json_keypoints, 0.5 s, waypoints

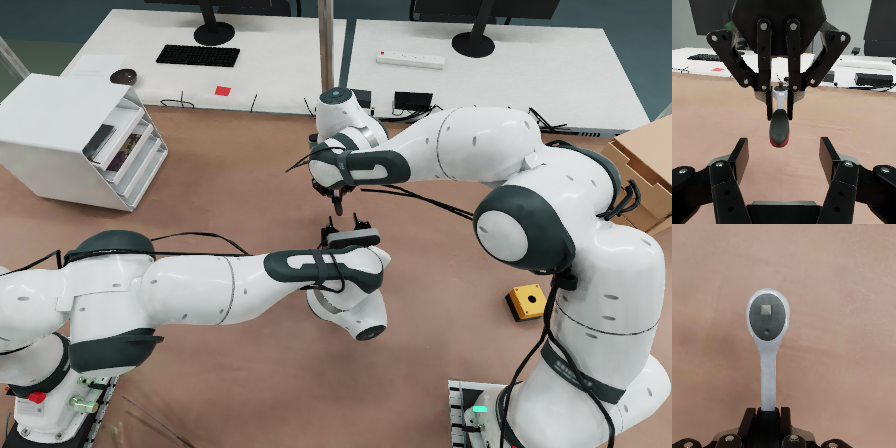R 509 -83 151, 0 0 -100, 26 -97 0, 20. L 440 -106 149, 94 25 -21, 26 -97 0, 65. Camera -112 -145 989, 53 6 -84, 10 -100 0
{"right": {"points": [508.8, -82.5, 271.1, 503.4, -63.4, 151.1, 513.8, -101.9, 151.2]}, "left": {"points": [327.1, -136.0, 174.8, 451.3, -146.9, 149.3, 429.4, -64.8, 149.2]}}

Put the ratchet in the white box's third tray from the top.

{"right": {"points": [508.6, -82.4, 271.1, 505.9, -73.0, 151.1, 511.2, -92.3, 151.2]}, "left": {"points": [325.8, -133.6, 174.2, 450.2, -143.8, 148.9, 427.8, -61.6, 149.1]}}
